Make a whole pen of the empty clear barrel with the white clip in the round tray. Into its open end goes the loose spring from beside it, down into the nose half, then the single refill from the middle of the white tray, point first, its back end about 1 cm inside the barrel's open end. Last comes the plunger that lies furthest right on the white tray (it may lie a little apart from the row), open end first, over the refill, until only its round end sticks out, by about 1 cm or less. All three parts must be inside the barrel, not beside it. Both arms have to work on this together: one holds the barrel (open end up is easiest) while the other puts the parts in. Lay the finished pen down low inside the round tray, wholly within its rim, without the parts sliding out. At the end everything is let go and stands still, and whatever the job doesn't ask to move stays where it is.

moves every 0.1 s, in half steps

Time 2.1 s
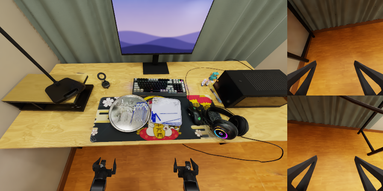C555 R566707263510551585599486497099e569686145 L435714266498556583599513494099e422687149

R504490492500500500472 L496490494500500500475
R509478484500500500472 L494476492502500500475
R511466477504500500460 L489464486504500500461
R519468471504502500472 L483464483502500500477
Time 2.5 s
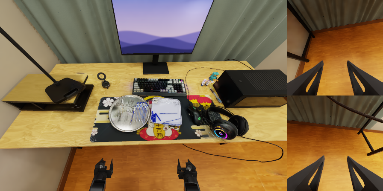C555 R566703261509551585599486497052e570686143 L435711264499556583599513493055e421687148

R526450459498496496471 L477452477500498500468
R528424449494490494486 L477436475500498500482
R534396452493482486494 L479410471498502500490
R530390459491476484500 L478396467494504502500
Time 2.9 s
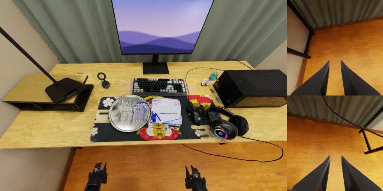C555 R569692251503560580598483509029e579683138 L432701257499562578599512492029e418686145

R524388467489472482500 L483380473492504504500
R523386475489472482500 L491376476488504503500
R522380489491470482500 L503370488490506502500
R520376495493470482500 L508356502494506502500
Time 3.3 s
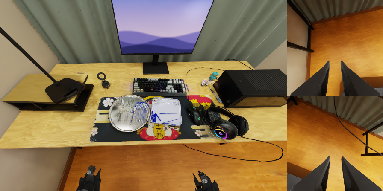C555 R571675244492571569591477534029e596673142 L432683250500575566598512487029e411682151

R520382497491472480500 L518360503494506502500
R516390497489472482500 L528370503492506502500
R510396504489470482500e599384563 L544378506490508502500e227212693
R510404506487472483500e597368560 L530392491479512523500e256128714
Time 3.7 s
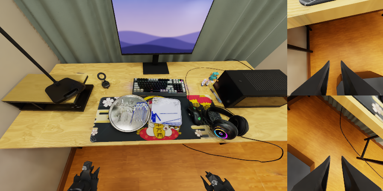C555 R572656243485580558579474556029e612656154 L439661252505578562598507483029e391663173

R520414505483472477500 L549398482469510515500e364120713
R515418511485472483500 L551400478463504516500e440130691
R515434513481474483500e560338545 L541400480461498520500e495154664
R527436515481476479500e550330538 L540398490463496524500e538190632
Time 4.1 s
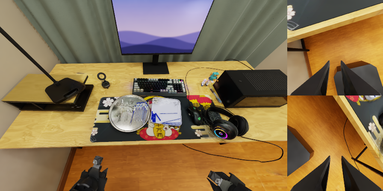C555 R572641243482588543560475576029e625628164 L453648250510588547596504472029e382621201

R527446517483480481500 L548408498469496521500e563250601
R519460519485484487500 L555418512479498517500e577312575
R511472516486484491500 L559434525490502510500
R515470517487486489500e499410526 L555462524488498505500
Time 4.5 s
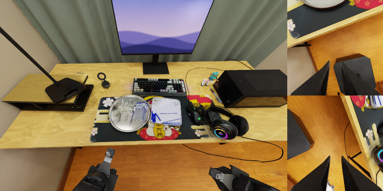C555 R573634245485594531544478587029e628607171 L465635249504595532595506470029e394589216

R523470517487486489500 L557480519484498505500e566446533
R521474517488488491500 L561466525490500504500
R517480519488488491500 L563460529492500502500
R513482519486484491500 L563476527486500501500
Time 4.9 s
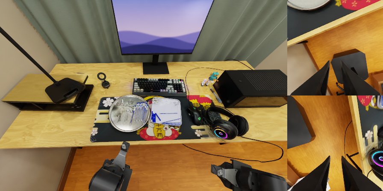C555 R576630247489597520531484594029e626593176 L477632251503598520594504467029e406582222

R507482524488484491500 L561480527488500503500
R509486526488486491500 L561482529488498503500
R509490522486486491500 L561486529486498503500
R511492522488488491500 L559488529488498503500
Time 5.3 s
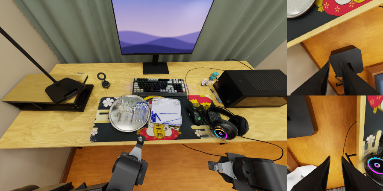C555 R576629250494599509516492598029e620581183 L490630253502600509593502463029e419577226

R507490518494494494500 L535488524494498502500
R509496516496496496500 L525490523496496500500
R509498514496494496500e477464517 L523496521496496500500e536464496
R505496518496494496500e473458519 L529498519496498502500e544460496
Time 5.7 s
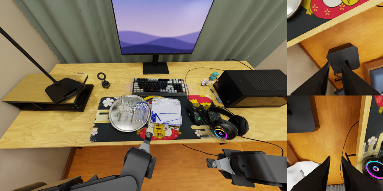C555 R578630251497600504510497599029e616576187 L497631255502600501593499462029e427574227

R507490516498496494500 L521490523
R505494514498498498500 L515490521500496500500
R504498510496498500500 L511496516
R502496510498498500500e476466511 L513498513498496500500e528466493
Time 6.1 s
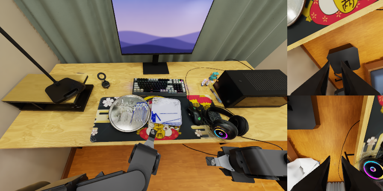C555 R578630253498600501506500600029e613572190 L501631256502600500593498462029e432571227

R500496510498498498500e472460511 L514500509e534460490
R511490512500498492500 L509490522504498506500
R505494512 L509486518
R504496508e486482505 L503494512
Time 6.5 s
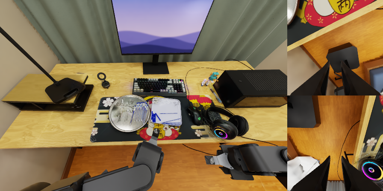C555 R578630254500600499504501600029e610568192 L503631258500600499592499462029e437567226

R500496504e488482503 L498494508e510482494
R504490506 L498496508e508482494
R500490506 L497490512504498502500
R500492506 L500488510
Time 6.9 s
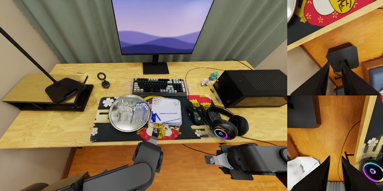C555 R579630254500600499504501600029e609566192 L503632258500600498593499462029e437566226

R500494506 L500492506
R500494504 L500494504
R498496502
hold
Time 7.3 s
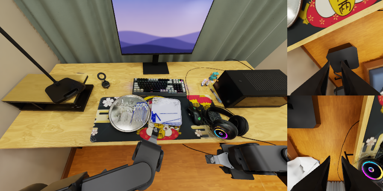C555 R579630254500600500505500600029e608566192 L503630259500600499593500463029e437565225

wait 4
B504503500
B508505500
B512508500
B516510500
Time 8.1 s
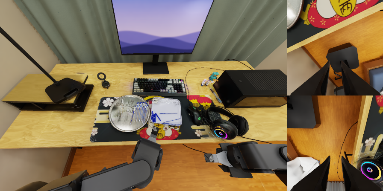C555 R578630256500600500505500600029e608566193 L502631260500600499593499463029e437565227

B517511500
B517511500
B517511500
B517511500
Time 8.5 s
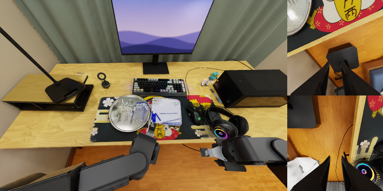C555 R575630260500600500505500600029e605566197 L500631264500600499593500463029e434565231

B517511500
B517512500
B517512500
B517512500
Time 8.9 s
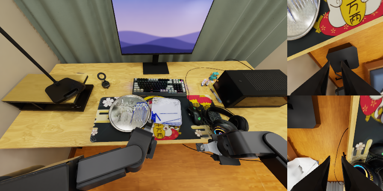C555 R573630264500600500505500600029e603566202 L497631268500600499593499463029e432565235

B517511500
B517511500
B517511500
B517511500
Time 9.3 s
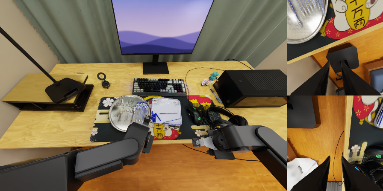C555 R571630268500600500505500600029e600566206 L495631273500600499593499463029e429565239

B518511500
B518511500
B518511500
B517512500
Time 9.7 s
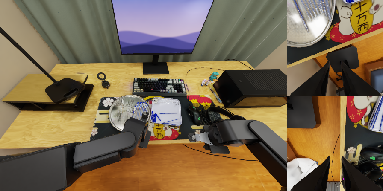C555 R568630273500600500505500600029e598566210 L492631277500600499593499463029e427565244

B517512500
B517512500
B517511500
B517511500
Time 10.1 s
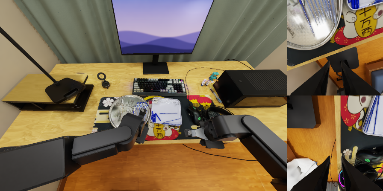C555 R566630277500600500505500600029e595566215 L490631281500600499593499463029e424565248

B517511500
B517511500
B517511500
B517511500
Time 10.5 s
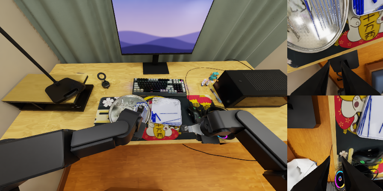C555 R563630281500600500505500600029e593566219 L487631286500600499593499463029e422565252

B517512500
B517512500
B517512500
B517511500
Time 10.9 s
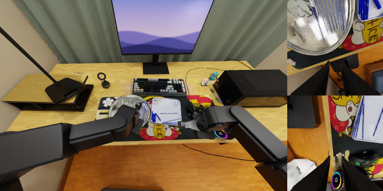C555 R561630286500600500505500600029e590566223 L485631290500600499593499463029e419565256

B518511500
B518511500
B518511500
B517512500
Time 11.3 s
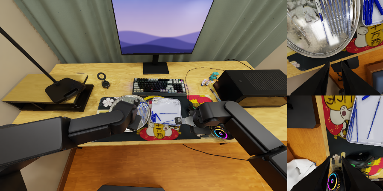C555 R558630290500600500505500600029e588566227 L482631294500600499593499463029e417565261

B517512500
B517511500
B517511500
B517511500
